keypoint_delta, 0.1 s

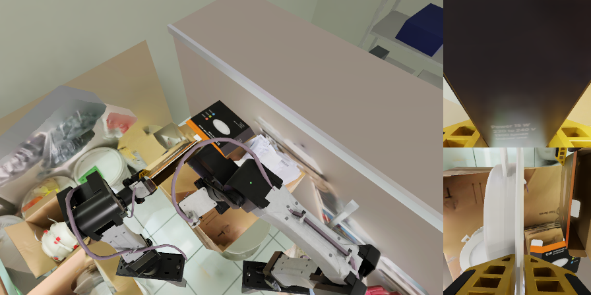R -20 612 251, -31 90 31, -61 -44 66, 4. L -239 832 390, 60 24 76, 56 56 -61, 36. Camera 890, 2 84 53, 100 -3 0

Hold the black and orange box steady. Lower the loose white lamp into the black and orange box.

R497484503480484528487483520 L498504503488499510501509495
